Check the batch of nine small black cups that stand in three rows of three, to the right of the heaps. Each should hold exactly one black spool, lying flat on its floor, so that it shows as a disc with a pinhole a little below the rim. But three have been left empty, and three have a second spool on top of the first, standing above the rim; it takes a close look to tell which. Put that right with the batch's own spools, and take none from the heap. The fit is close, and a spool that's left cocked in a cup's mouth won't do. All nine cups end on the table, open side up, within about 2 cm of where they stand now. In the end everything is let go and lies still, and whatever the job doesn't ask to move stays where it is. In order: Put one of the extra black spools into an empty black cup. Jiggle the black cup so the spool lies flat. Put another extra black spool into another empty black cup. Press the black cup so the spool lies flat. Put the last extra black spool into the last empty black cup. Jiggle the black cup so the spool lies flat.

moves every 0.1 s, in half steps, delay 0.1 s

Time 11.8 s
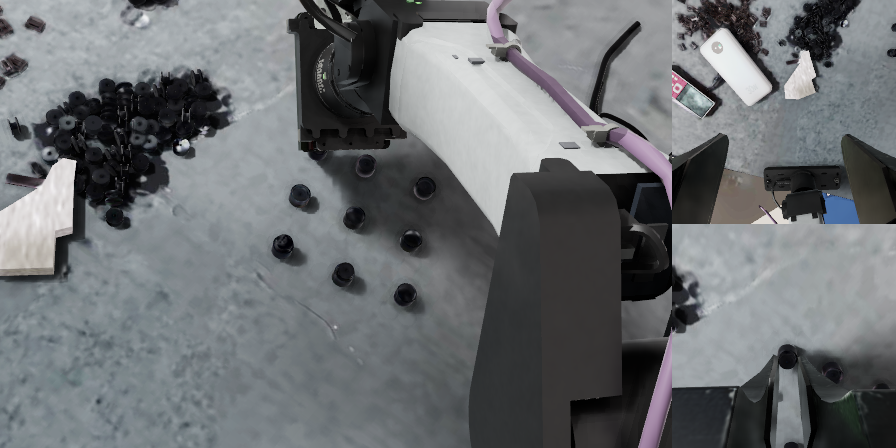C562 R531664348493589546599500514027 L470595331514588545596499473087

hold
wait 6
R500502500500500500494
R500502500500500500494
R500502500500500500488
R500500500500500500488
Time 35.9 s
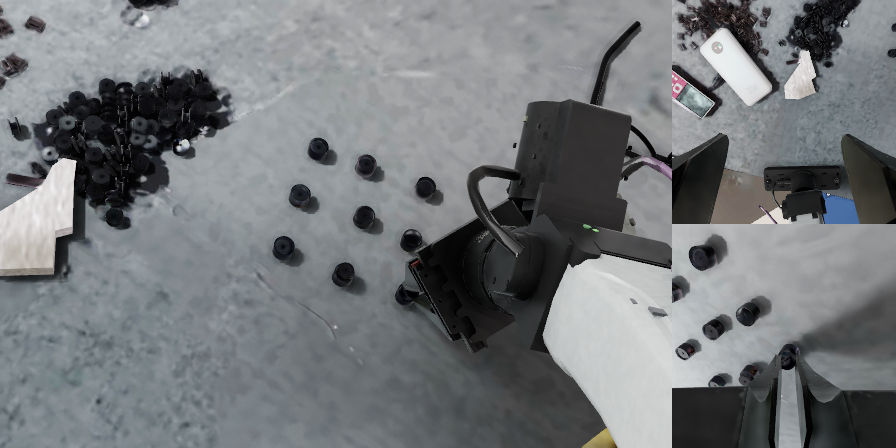C562 R553665317506591542557531424011 L470595331514588545596499473087

R502506498495458482500
R500506498495448476500
R500506496495442474500
R498506494495448476500
R498508494493454478500
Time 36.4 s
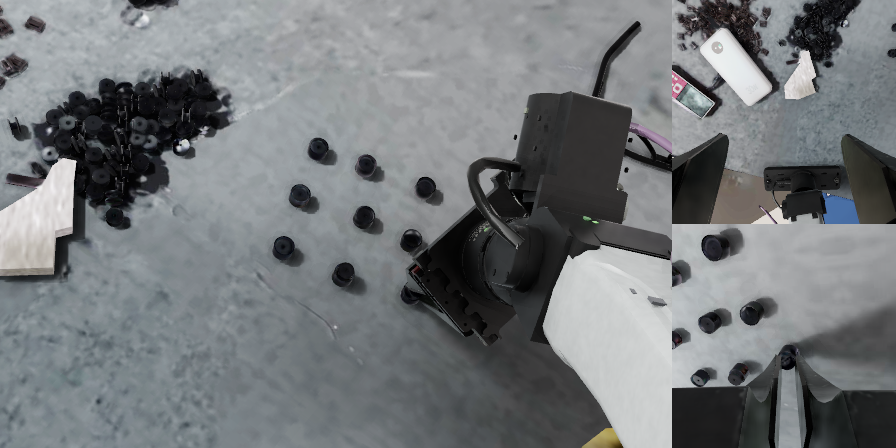C562 R553664317504590544576526440011 L470595331514588545596499473087

R496508492493458480500
R496508492493460480500
R496508490493462482500
R496508490493462482500
R494510490491462482500
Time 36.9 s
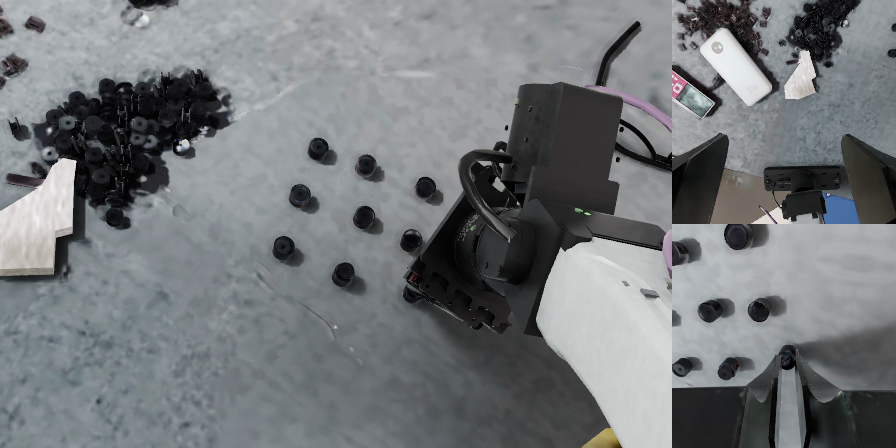C562 R553664318503589545588519456011 L470595331514588545596499473087

R494508490493462482500
R494508490493456480500
R494506490493450476500
R492506490493446474500
R492504490493446474500
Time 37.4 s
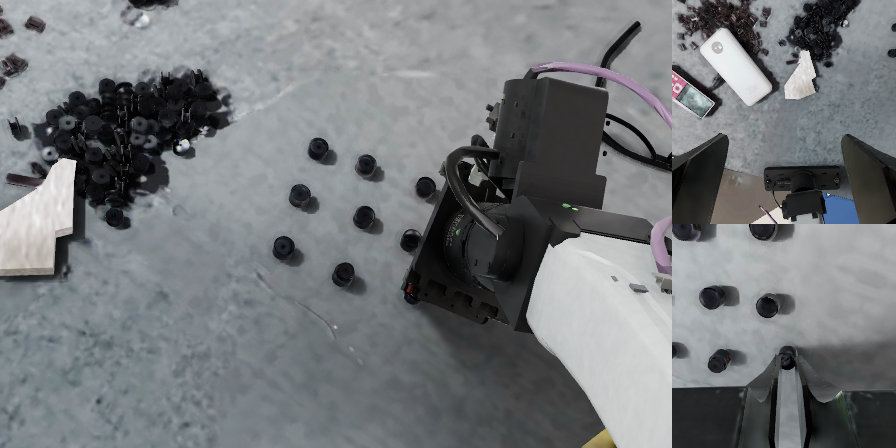C562 R552665318502589545597509477011 L470595331514588545596499473087

R494502492493458480500
R496500492495472486500
R498500492494482490500
R498500492494488492500
R496500492494490494500
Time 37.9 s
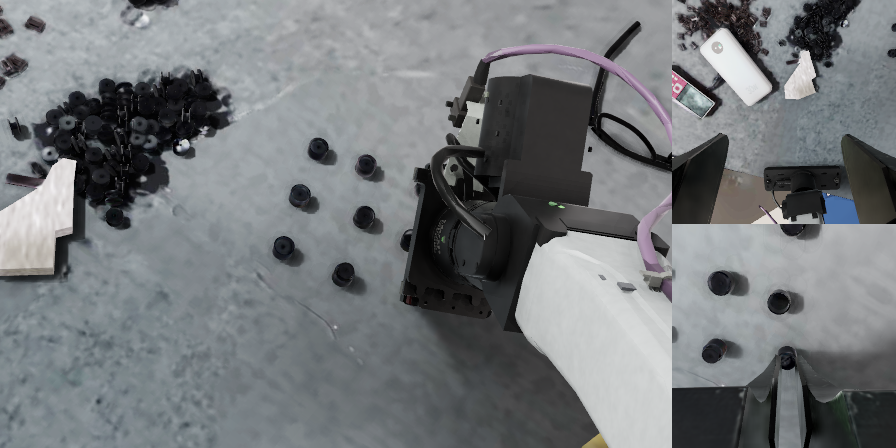C562 R552665318501589545600503491011 L470595331514588545596499473087

R496500492494492494500
R496500492494492494500
R496500492496494496500
R498500494
R500500496
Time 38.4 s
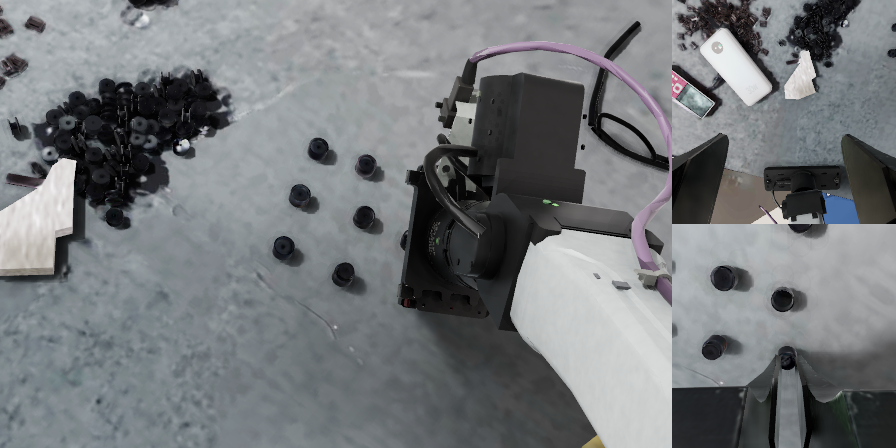C562 R552665317502590544600501495011 L470595331514588545596499473087

hold
hold
hold
hold
hold
R500498500500500500517
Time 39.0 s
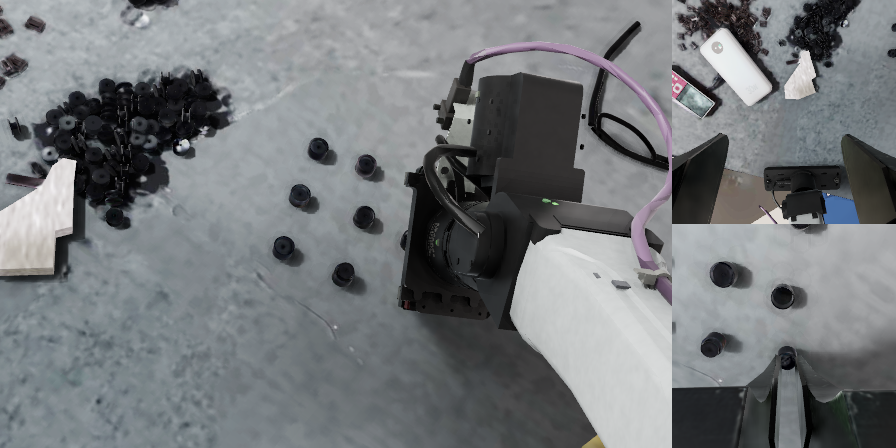C562 R552665317502590544600501495011 L470595331514588545596499473087

R500498500500500500517
R500496500502500500513
R500492502
R500480502508500500500
R500466504514500501500
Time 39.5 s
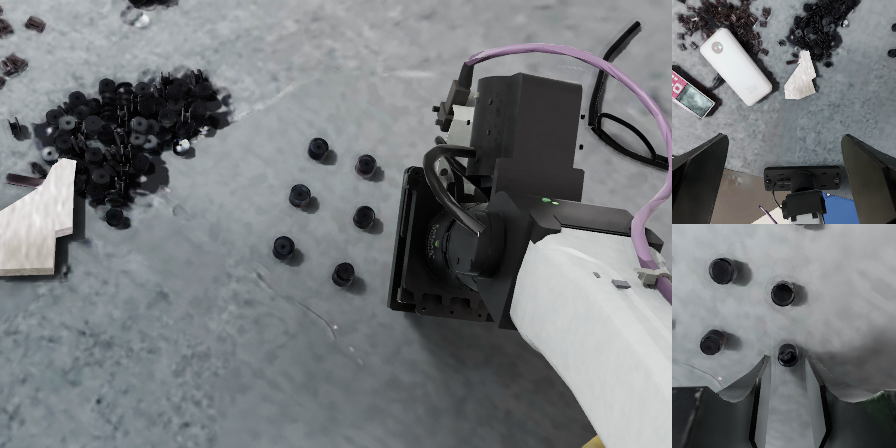C562 R552665316502591542600500495027 L470595331514588545596499473087

R472456511518490501500
R447452516520482501500
R445464514516482501500
R451482514508484500500
R461490518506488500500
